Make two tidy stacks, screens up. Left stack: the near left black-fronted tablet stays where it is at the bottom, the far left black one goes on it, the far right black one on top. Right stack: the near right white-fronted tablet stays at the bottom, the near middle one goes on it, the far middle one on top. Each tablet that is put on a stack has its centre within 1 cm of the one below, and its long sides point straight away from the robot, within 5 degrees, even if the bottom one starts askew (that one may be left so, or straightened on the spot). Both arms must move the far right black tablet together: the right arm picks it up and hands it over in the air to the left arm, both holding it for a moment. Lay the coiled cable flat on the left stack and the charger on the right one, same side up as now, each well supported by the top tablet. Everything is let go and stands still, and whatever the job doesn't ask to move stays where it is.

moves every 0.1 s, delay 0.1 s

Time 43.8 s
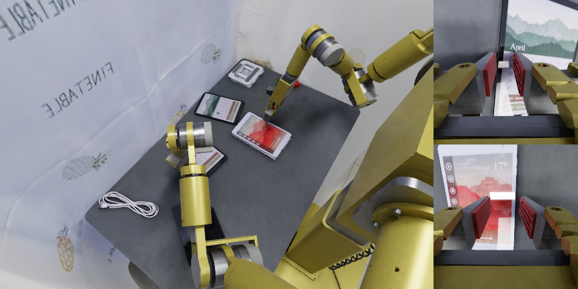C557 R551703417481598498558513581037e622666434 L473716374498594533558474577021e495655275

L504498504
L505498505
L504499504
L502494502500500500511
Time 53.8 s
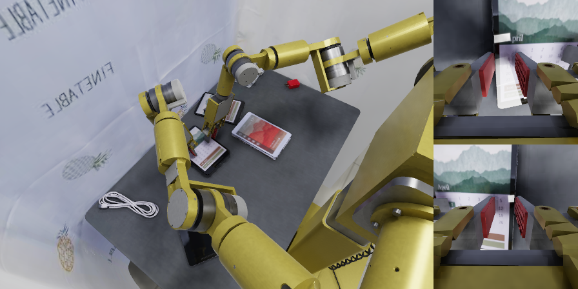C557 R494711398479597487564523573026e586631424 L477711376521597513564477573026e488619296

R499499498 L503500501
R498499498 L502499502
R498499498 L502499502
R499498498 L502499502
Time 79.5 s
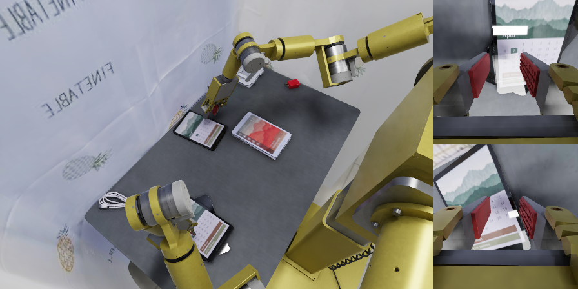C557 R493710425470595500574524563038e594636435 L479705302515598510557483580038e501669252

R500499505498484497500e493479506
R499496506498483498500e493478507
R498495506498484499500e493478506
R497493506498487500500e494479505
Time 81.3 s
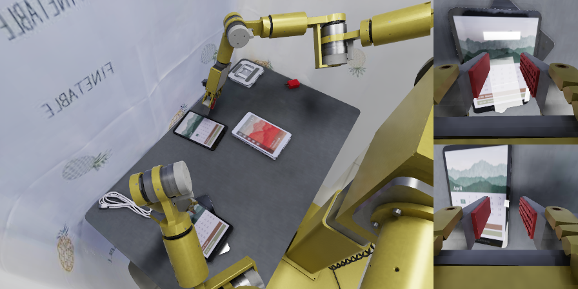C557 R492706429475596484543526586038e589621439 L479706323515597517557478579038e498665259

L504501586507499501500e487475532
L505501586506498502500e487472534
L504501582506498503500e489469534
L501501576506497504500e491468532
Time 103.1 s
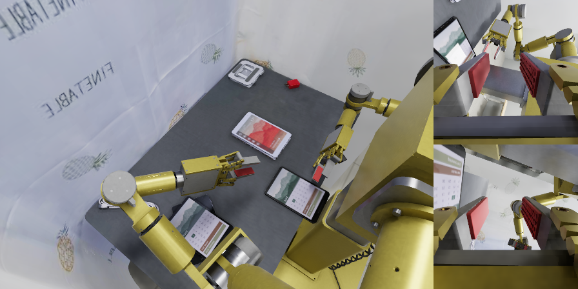C557 R583693348443498418521403488043e693675383 L527662341590528532522405522038e501662267

R509513525489513484500e522485489
R506508514494507491500e513491494
R503503505498502497500e504497498
hold
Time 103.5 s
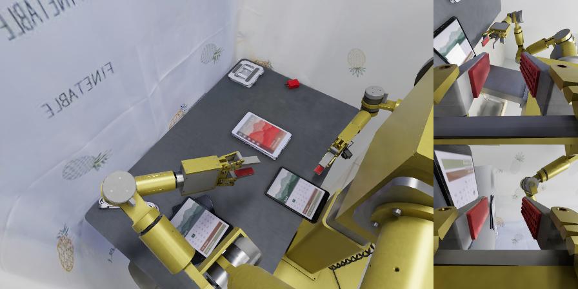C557 R586698357430500428501400500043e702669378 L527662341590528532522405522038e501662267

hold
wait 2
R505501497
R510503494
R512504493
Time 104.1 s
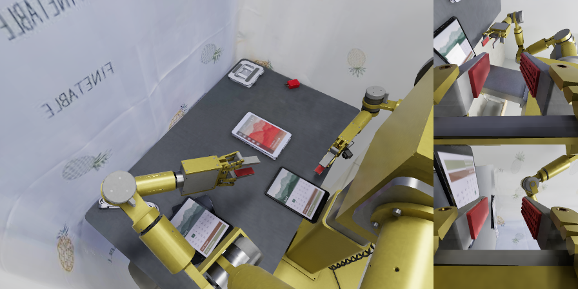C557 R587698357430500428500400500043e703669378 L527662341590528532522405522038e501662267

R512503493
R511503493
R511504493
R512504493
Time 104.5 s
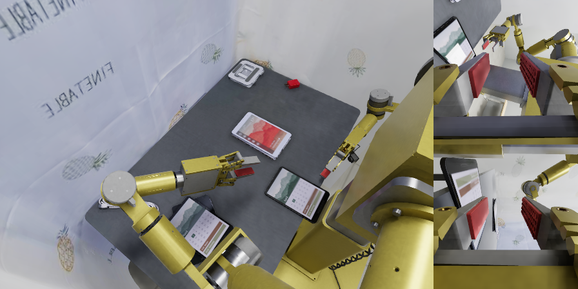C557 R592700354430500428500400499043e706666375 L527662341590528532522405522038e501662267

R512503493
R512503493
R511503493
R511505494
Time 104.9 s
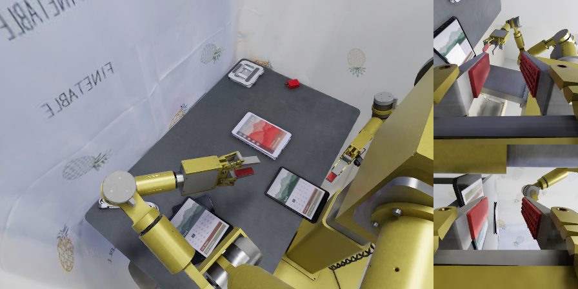C557 R597701351430500428500400499043e709664373 L527662341590528532522405522038e501662267

R511505494
R508508495
R505512497
R502513499
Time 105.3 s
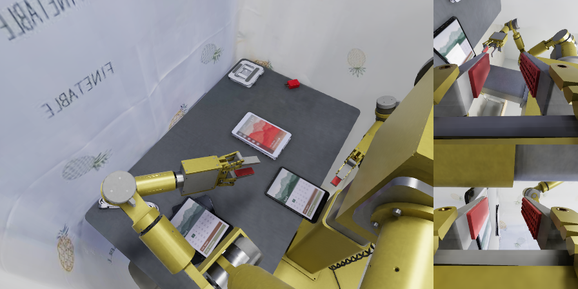C557 R601704349430500428500400500043e710662372 L527662341590528532522405522038e501662267

R500513500
R499514500
R499514500
R500513500
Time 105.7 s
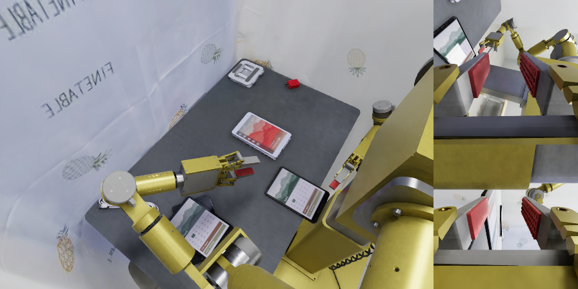C557 R601710348430500428500400500043e708664373 L527662341590528532522405522038e501662267

R500513500
R498513498
R497512497
R495507495500500500494
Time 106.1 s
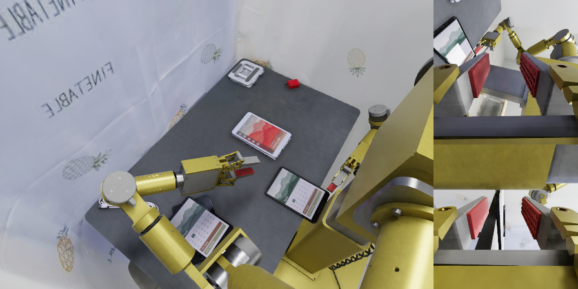C557 R601715348430500428500400500043e706666375 L527662341590528532522405522038e501662267

R492503493500500500494
R491501492500500500494
R492501492e500501501
R492500491e501501502
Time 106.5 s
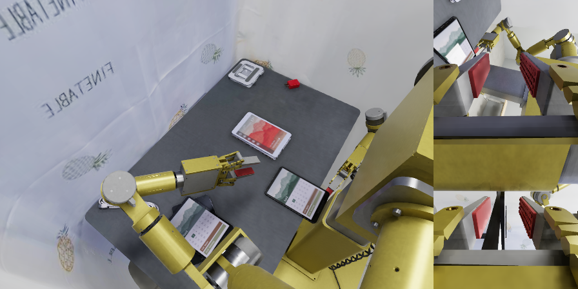C557 R598717345430500428500400500036e704667374 L527662341590528532522405522038e501662267

R493500491
R492500492500500500495
R492500492500500500495
R492500491499500500494
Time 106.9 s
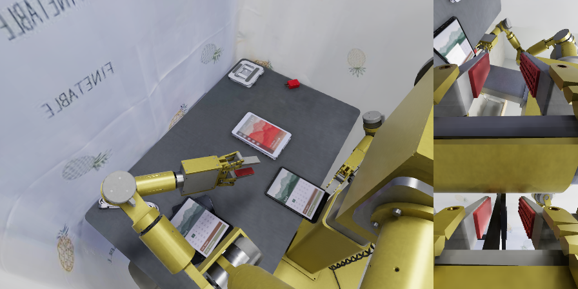C557 R594717342430500428500400500033e703668374 L527662341590528532522405522038e501662267

R492500492
R495500495e503501506
R498500498500500500470e505500507
R501500499500500500470
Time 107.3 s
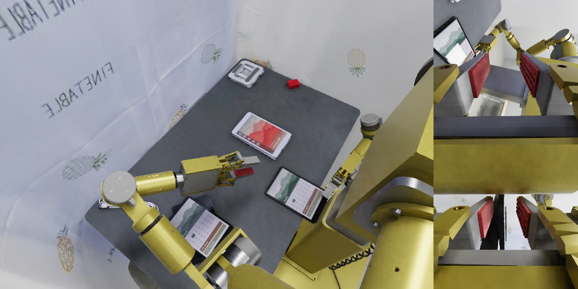C557 R591717339430500429500400501024e702668373 L527662341590528532522405522038e501662267

R500500500500500500481
R500500500501500500494
R500500500500500500494
R500500500500500500494
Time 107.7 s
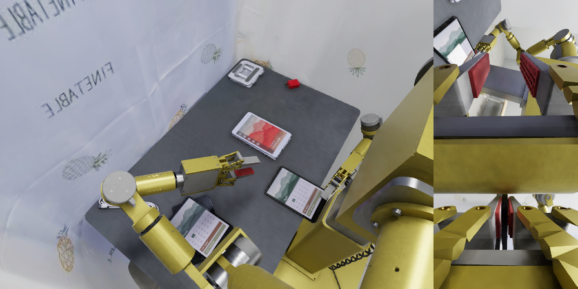C557 R591718339430500429500400500006e703668374 L527662341590528532522405522038e501662267

R500494500
R500488500
R500487500
R500486500
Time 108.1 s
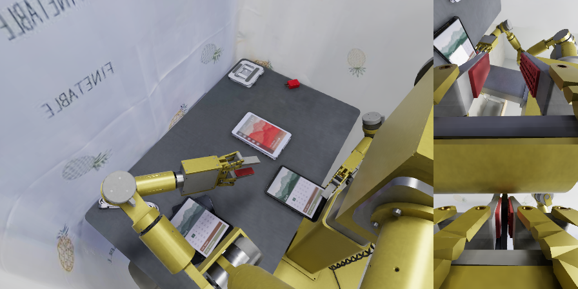C557 R591715339430501429499400500006e704667373 L527662341590528532522405522038e501662267

R500486500e509495503
R500486500e509495504
R501492499
R501498499
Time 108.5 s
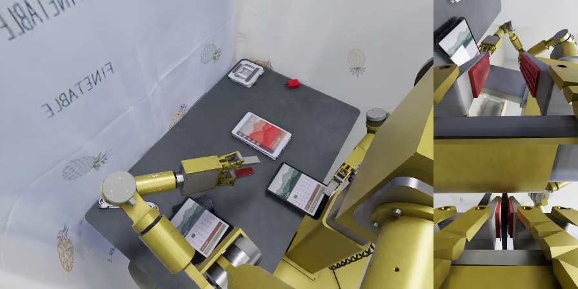C557 R591709339430501429499400500006e707665373 L527662341590528532522405522038e501662267

hold
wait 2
R499489503498502503494e503498500
R499464509493505507494e510493499
R500448514490507508494e515488498
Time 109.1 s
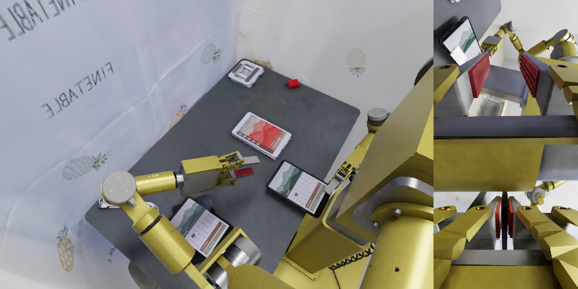C557 R591704340428496431503400503006e708664373 L527662341590528532522405522038e501662267

R501457513492506507494e513489498
R502482506497503503494e506494499
R501497501
hold
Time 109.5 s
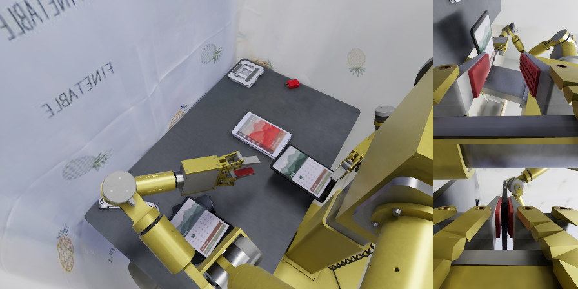C557 R591691344424485436510401511006e711661372 L527662341590528532522405522038e501662267

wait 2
R470483501497503503494e486510498
R418445503490506508494e460527494
R412430504488506511494e452530494
R457459502494503507494e474515497
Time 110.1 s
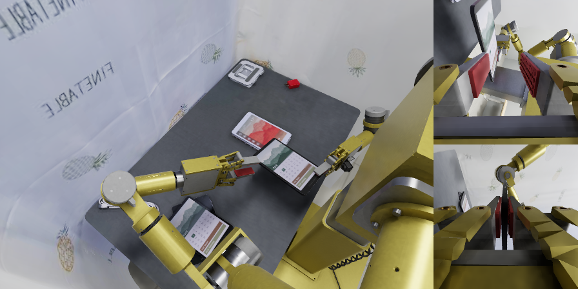C557 R571678345422474442517403520006e705666371 L527662341590528532522405522038e501662267

R492490500
hold
hold
hold
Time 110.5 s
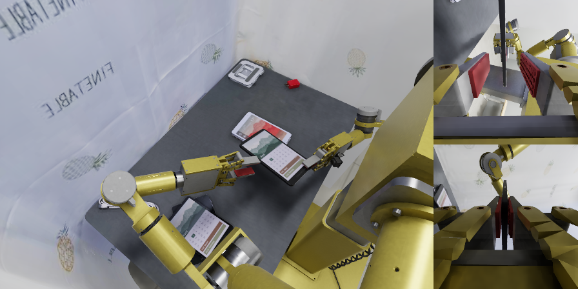C557 R564671345422470445521405522006e699669371 L527662341590528532522405521038e501662267

L504502502
L507504503
L507503503
L507503503e498503492
L507503503e496503490
L506505501
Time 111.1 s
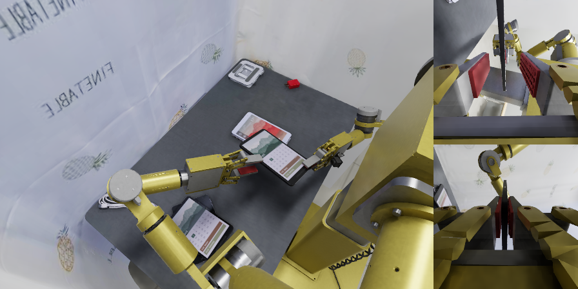C557 R564671345422470445521405522006e699669371 L530663343590528533522405521038e501663267

L505503502
L505502502499499500496
L505502502e497501493
L504502502e495500493
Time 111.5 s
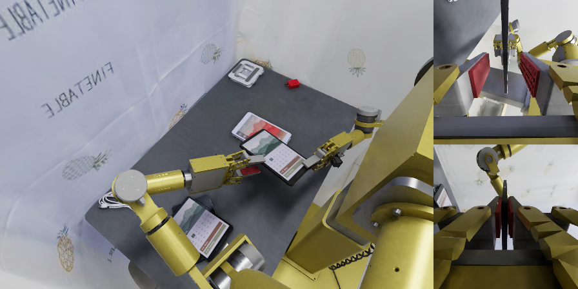C557 R564671345422470445521405522006e699669371 L532664344590528533522405522037e502665265

L503502500
L504501501
L503502501
L502501501
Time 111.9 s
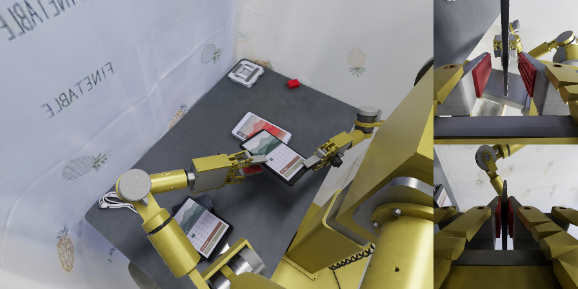C557 R564671345422470445521405522006e699669371 L533665344590528533522405522034e501665263

L502501501500500500494e495499495
L503501501500500500494e494499494
L502502500500501500495
L502501500
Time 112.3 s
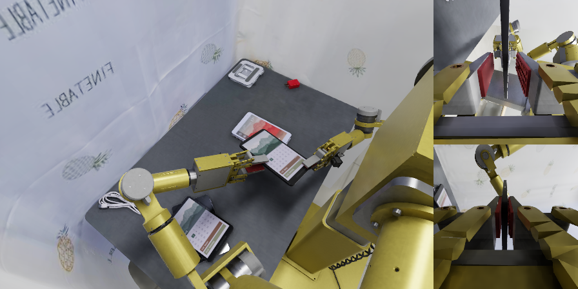C557 R564671345422470445521405522006e699669371 L534665345590528533522405522028e500665262

L502500501
L502500501
L502501501
L502501501
